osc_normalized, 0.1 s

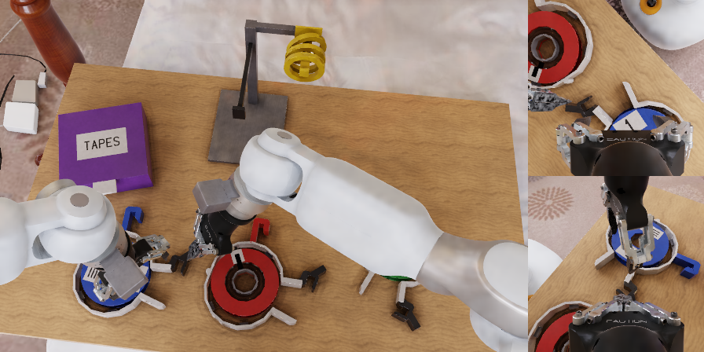R 409 147 157, -29 46 -84, 84 54 0, 0. L 363 223 149, 4 -7 -100, -77 63 -8, 96. Camera 151 -32 1072, 44 7 -90, 17 -99 0

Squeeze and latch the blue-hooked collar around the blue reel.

[0.000, 0.000, 0.000, 0.000, 0.000, 0.000, 1.00, 0.000, -0.008, -0.002, -0.018, 0.016, 0.112, -0.92]
